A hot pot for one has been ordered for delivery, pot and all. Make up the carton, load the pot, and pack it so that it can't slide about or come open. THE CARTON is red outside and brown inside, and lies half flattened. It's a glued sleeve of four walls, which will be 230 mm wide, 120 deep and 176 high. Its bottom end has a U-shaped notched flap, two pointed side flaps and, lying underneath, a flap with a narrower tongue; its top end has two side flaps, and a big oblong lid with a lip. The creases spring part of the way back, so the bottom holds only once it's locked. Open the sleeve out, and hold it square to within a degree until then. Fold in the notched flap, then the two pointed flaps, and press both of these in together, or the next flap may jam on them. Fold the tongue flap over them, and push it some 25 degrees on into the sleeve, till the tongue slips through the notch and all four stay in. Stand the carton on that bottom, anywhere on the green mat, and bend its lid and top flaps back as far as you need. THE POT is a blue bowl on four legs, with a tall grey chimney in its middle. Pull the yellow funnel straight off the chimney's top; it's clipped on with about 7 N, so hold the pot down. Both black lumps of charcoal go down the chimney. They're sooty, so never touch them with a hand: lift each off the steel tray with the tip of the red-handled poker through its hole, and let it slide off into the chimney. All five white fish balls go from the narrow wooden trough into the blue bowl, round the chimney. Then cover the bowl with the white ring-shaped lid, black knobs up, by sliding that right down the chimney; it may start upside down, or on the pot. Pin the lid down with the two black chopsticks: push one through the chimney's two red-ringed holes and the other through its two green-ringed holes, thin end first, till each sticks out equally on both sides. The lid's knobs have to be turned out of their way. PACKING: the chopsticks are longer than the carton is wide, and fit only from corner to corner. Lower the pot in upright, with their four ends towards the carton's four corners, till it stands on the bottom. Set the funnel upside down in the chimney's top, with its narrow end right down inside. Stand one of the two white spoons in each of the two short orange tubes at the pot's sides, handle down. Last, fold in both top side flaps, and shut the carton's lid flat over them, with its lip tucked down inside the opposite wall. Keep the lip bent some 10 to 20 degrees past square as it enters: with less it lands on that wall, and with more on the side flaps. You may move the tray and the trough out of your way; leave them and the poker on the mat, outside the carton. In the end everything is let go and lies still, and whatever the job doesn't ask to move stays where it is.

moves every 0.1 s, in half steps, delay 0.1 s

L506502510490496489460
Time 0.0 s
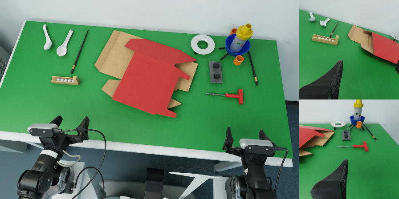C568 R583687294510537593599495491100 L439686303520537591596475489100

L511504521481494478460
L517504531475490469460
L519500538477486463464
L527500540480486459477
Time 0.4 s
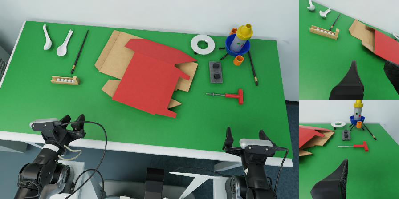C568 R583687294510537593599495491100 L440689306521546586594465495046

L530500543482486458492
L532506544482482460500
L530514543480478459500
L530516543481476462500
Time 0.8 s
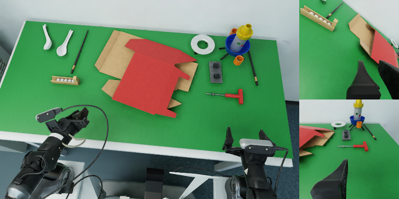C568 R583687294510537593599495491100 L445691312526552581584447508031

L532516544483474462500
L533516546483474462500
L533518548484476460500
L535520549484478459500
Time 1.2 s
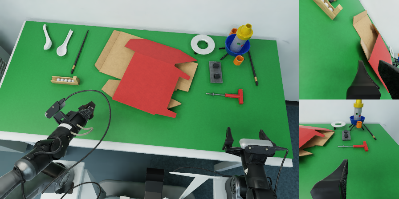C568 R583687294510537593599495491100 L450695318526557578569433526031

L539520548484482459500
L528510534491488473500
L525510531490490475500
L521510528490492477500
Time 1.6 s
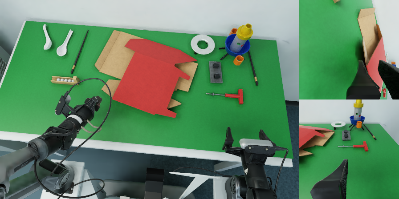C568 R583687294510537593599495491100 L455699324529560575553425539031

L521512530490492475500
L517506521494494482500
L514504518495496486500
L512504518495494488500
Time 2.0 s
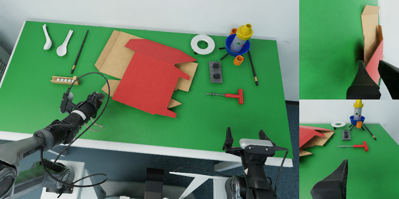C568 R583687294510537593599495491100 L458701327533560573542422546031

L514506518493494488500
L512506518495494488500
L512506518495496488500
L512506518495496488500
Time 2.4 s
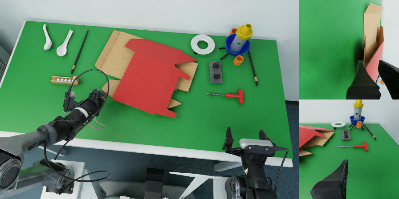C568 R583687294510537593599495491100 L460702329534561572535421551031

L510504515496498491500
L506502510500498494500
L504500507
L503500505
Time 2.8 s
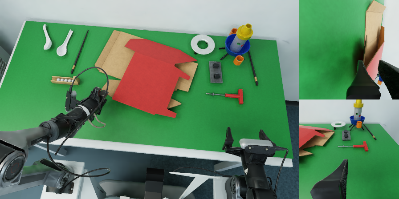C568 R583687294510537593599495491100 L461703331536561571531421553031

hold
hold
hold
hold
hold
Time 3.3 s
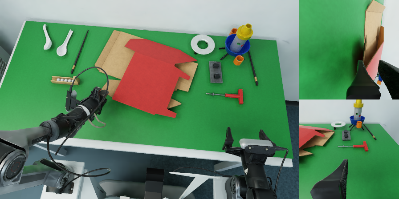C568 R583687294510537593599495491100 L461703331536561571531420552031

hold
hold
hold
L507514520
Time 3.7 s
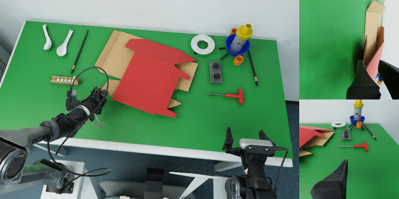C568 R583687294510537593599495491100 L461703331536561571530420552031

L516528541
L523536554
L524538558
L516528541
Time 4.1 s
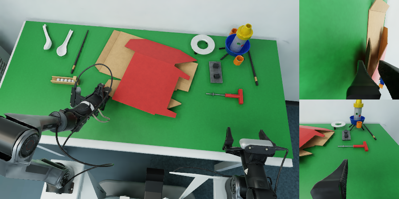C568 R583687294510537593599495491100 L463707336535561571531421553031

L510516523
R474494512494486500460 L507498514500500500469
R450490524487470501460 L505486512500500500469
R429480535485460500460 L506478510498500501484
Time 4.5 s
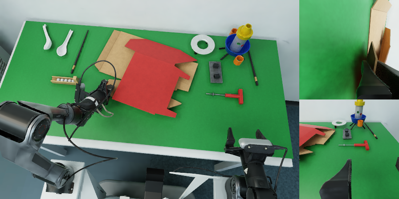C568 R581688295507540591600496495076 L466709343536559572529419551010

R421470541487456501460 L502486501491500504500
R444474531494470500460 L500496494491500504500
R442478532494474500462 L503492482480498505500
R435480534492472500478 L506488470471496509499
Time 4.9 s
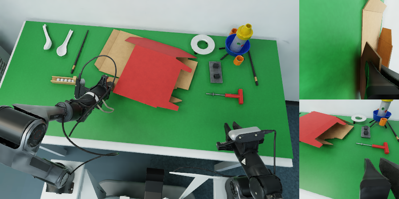C568 R570686299486548587598497517013 L466706345535560572530420553003

R439480534492474498500 L507488467469496508499
R435478534494474498500 L504494462466496510499
R429480535492474498500 L503498457464494509499
R424480536492474498500 L501498457463494509499
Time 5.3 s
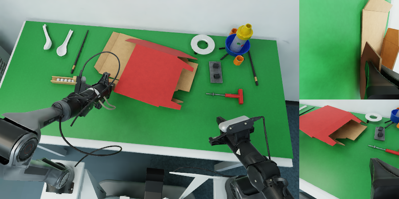C568 R559685304473554580595499533000 L467703342531571564532429563003

R420480537493474496500 L501498457464492511499
R418482536493474496500 L501498459464490511499
R416482538493474496500 L499498458466488512499
R438486529497482497500 L497500466474494512499
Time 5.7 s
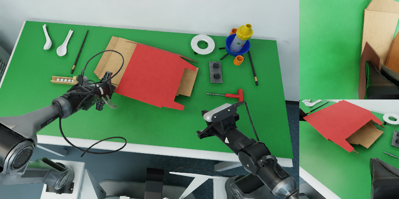C568 R546682309463559571588500547000 L468702338525582552531443576003

R437486527497482497500 L495500465474494512499
R430488529495482497500 L495498465472494511499
R417486532493478494500 L495498464468492512499
R438490523495484495500 L493504465472492511499
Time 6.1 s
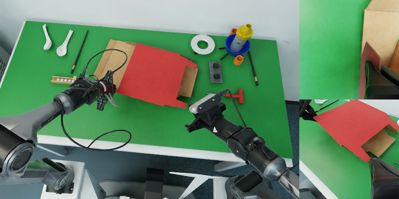C568 R535681313457563565583500556000 L469699336520588543531452582003

R439496521493484494500 L493508463468494510499
R430494523493482494500 L494510461466492510499
R419492526493478494500 L494508459462492511499
R437494519495484497500 L493508465469494508499
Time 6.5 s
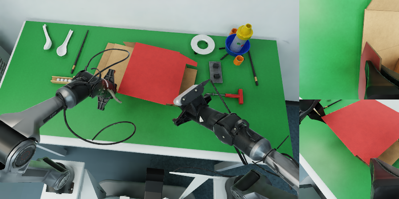C568 R526681317454566559578500562000 L470698334517593534529462588003

R444496516495486495500 L493508465471494509499
R449498513495488495500 L492508467473496507499
R448498515495488495500 L492508469473494507499
R457498513497488495500 L492508469476494506499
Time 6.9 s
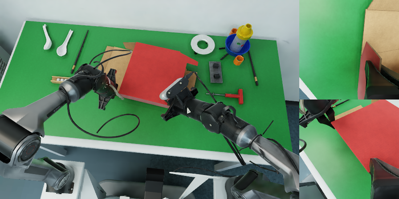C568 R515680320450569552572500569000 L470698331513597522527475593003

R464498511497490497500 L491508471478496506499
R471498509497492497500 L491506473480496505499
R474498505497494497500 L490506475482496506499
R478498505499494498500 L490506475484496506499
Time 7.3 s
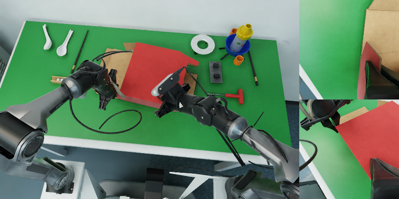C568 R509679322449571548569500572000 L470698329512598515526482595003

R485500502 L491506471478494506499
R491500502 L493506465469492508499
R494500500 L492504461461492508499
R496500501 L491504464469492508499
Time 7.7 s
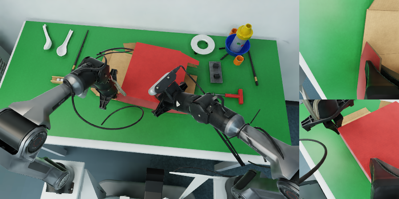C568 R508679322449572547568501573000 L471698328510599507525490596003

R496500501 L490504468478494506499
R496500501 L490506475486496505499
R496500501 L492504477489498503499
R496500501 L491504479489498503499
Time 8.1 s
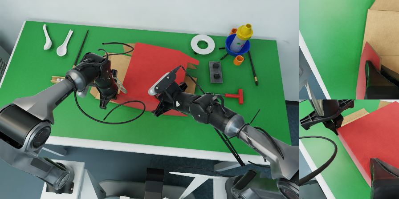C568 R508679322449572547568501573000 L470698327509600501523497597003

R496500501 L491504479489498503499
R496500501 L491504479491498504499
R496500501 L491504479490498506499
L491504479490498506499
